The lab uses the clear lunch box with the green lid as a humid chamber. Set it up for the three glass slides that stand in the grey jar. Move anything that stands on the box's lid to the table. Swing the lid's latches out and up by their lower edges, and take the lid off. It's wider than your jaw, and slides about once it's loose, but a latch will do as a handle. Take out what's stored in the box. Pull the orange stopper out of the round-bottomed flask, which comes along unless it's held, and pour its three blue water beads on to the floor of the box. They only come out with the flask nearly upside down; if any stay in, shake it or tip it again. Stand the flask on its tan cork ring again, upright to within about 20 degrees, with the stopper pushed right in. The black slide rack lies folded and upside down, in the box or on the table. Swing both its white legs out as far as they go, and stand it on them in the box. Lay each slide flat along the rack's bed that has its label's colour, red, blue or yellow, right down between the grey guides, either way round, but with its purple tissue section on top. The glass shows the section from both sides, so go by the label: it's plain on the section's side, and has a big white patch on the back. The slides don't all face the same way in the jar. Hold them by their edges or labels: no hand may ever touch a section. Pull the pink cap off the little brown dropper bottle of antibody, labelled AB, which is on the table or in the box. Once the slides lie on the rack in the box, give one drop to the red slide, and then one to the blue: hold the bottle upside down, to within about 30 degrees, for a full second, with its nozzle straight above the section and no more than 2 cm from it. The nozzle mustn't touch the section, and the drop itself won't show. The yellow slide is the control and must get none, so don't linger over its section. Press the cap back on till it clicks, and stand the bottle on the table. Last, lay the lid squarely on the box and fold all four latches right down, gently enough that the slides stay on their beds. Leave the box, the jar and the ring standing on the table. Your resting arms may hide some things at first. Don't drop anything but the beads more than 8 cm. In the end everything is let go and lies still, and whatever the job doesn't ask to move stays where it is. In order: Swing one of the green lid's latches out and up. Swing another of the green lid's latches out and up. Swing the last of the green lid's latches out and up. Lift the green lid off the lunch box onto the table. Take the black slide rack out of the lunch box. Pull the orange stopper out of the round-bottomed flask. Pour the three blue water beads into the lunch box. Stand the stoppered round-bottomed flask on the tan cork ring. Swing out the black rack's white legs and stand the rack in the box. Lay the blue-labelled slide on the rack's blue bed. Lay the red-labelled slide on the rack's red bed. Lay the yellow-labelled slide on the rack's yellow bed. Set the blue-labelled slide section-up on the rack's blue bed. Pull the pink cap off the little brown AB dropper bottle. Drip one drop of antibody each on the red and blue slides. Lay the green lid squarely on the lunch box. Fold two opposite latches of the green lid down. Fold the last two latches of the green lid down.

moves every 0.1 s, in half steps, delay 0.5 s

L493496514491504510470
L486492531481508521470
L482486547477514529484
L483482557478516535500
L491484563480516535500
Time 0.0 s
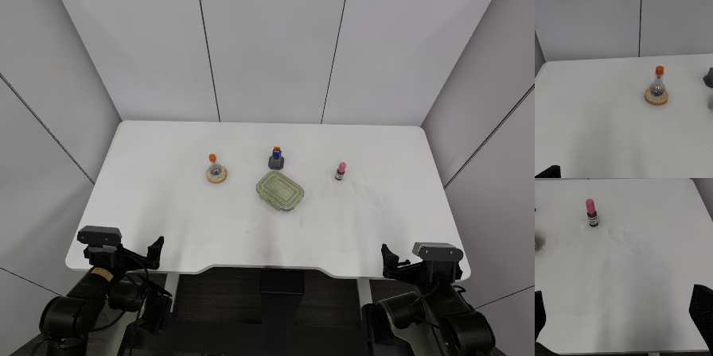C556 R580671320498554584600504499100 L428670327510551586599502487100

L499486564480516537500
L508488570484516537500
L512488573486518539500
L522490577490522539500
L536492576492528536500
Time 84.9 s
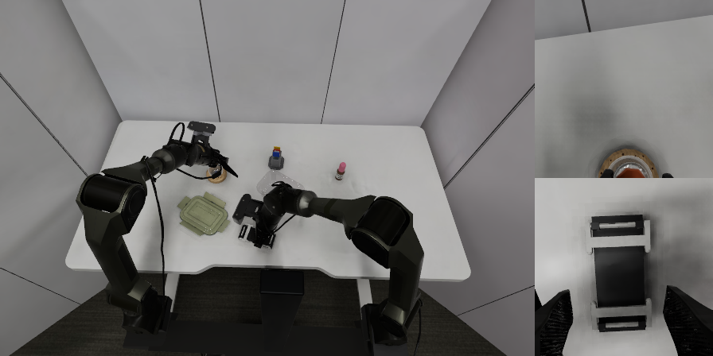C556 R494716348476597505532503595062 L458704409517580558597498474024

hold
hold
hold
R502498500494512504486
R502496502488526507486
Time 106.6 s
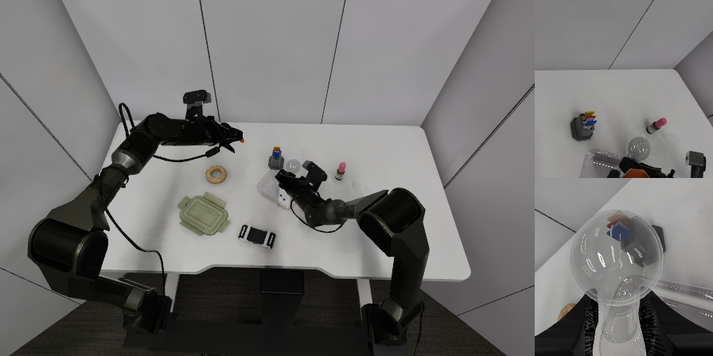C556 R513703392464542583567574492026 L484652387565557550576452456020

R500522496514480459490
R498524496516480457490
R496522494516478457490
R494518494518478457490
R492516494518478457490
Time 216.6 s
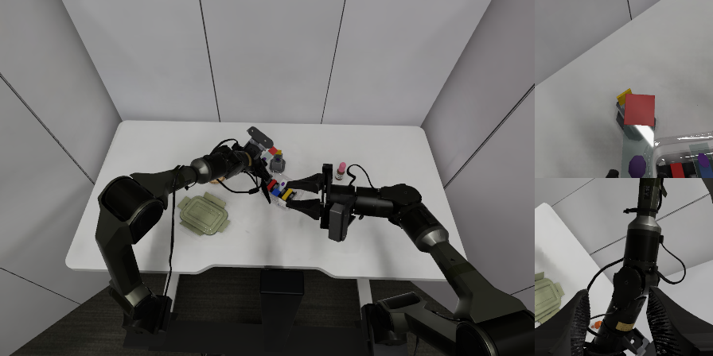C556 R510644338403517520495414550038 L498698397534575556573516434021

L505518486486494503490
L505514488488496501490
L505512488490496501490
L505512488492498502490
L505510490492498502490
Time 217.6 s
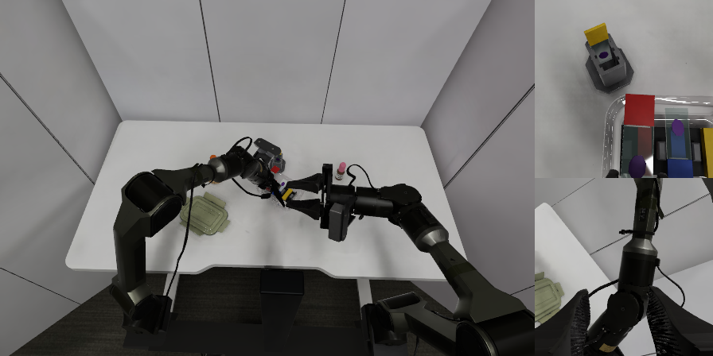C556 R510644338403517520495414550038 L501711389524589537581502442021

hold
hold
hold
hold
hold
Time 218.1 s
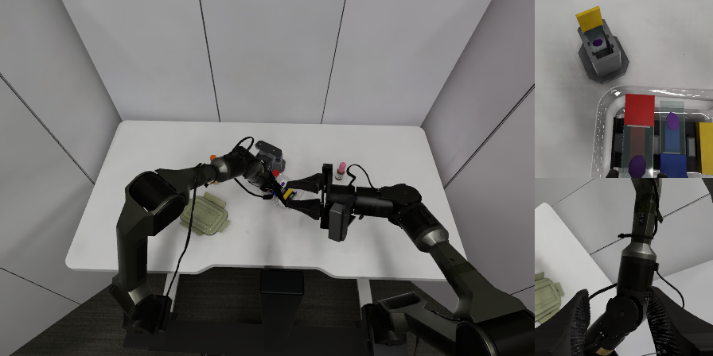C556 R510644338403517520495414550038 L501712387524591533582499443021

L500510500500500502490
L502520500
L502526500
L502526500502498502490
L502518500
L500518500
L498520500
L498522498
L498522498
L498520500
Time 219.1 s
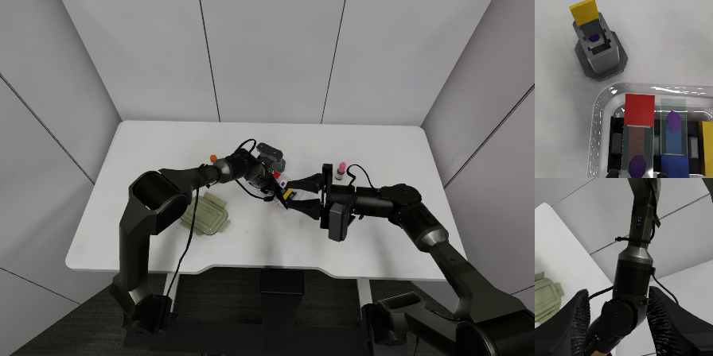C556 R510644338403517520495414550038 L502715387523592533582500443021

L500516500
L498512500
L498510500
L498508500
L498508500
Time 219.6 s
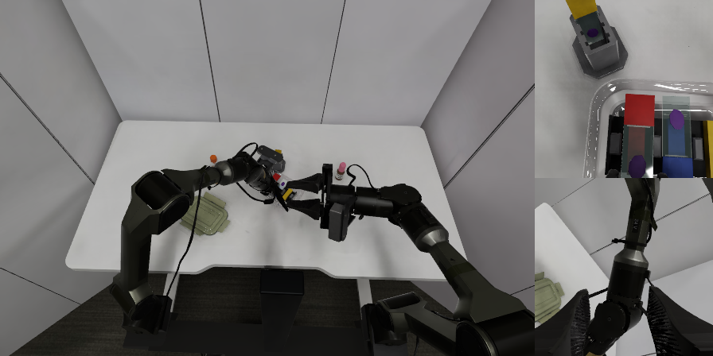C556 R510644338403517520495414550038 L502718387522591534582501443021

L498508498
L498506498
L498504500
hold
hold
L500500500500498500514
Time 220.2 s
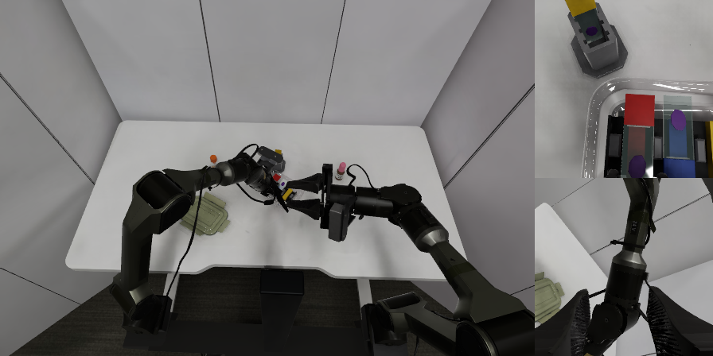C556 R510644338403517520495414550038 L502719387522591534582501443021

hold
L500500500500500500496
L500500500500500500491
hold
hold
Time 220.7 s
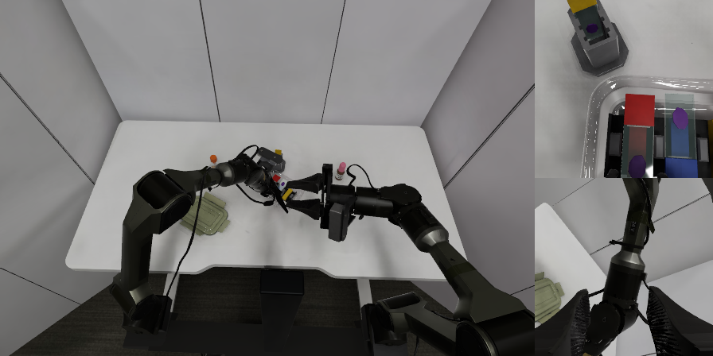C556 R510644338403517520495414550038 L502719387522591534583501444023

hold
hold
hold
hold
hold
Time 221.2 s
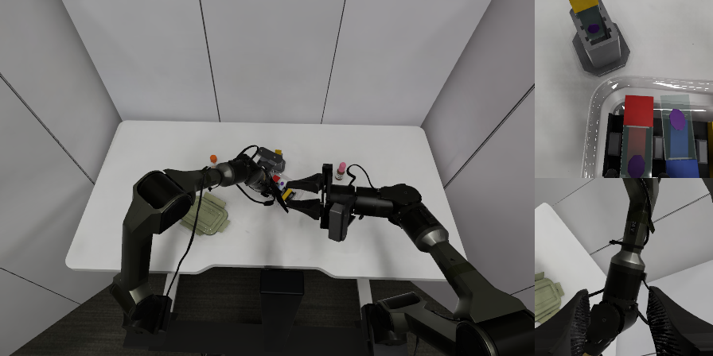C556 R510644338403517520495414550038 L502719387522591534583501444023

hold
R493478516499504512500 L500486498
R484454533499506524500 L500472496498500500500
R479430555498510536500 L498452496
R478414569498514542500 L496430498
R482414579498518546500 L476418501502496496500
R488418583496520546500 L454418502502492496500
R494428574496520540500 L434426501502488496500
R497440568496518534500 L420438498500486498500
R501450562496518530500 L418446494500486498500
R502464542497512522500 L444462493498490498500
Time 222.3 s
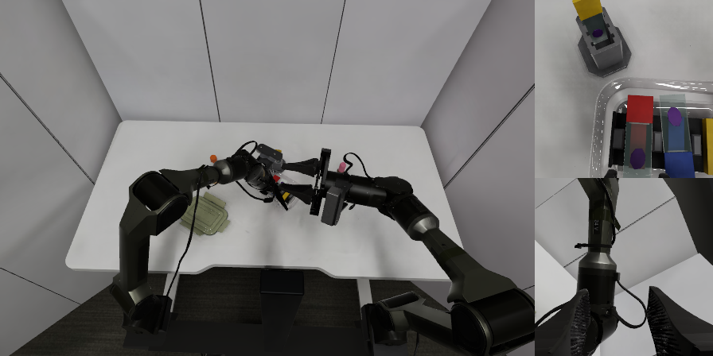C556 R507635346403500524513416552038 L501714386521592534583502444023

R504468542497512520500 L445464491500490498500
R504468548497514522500 L437462485500488498500
R505466558495518524500 L425456482500486496500
R506472544497514518500 L443464487500488496500
R508476546495514518500 L443466481500490498500
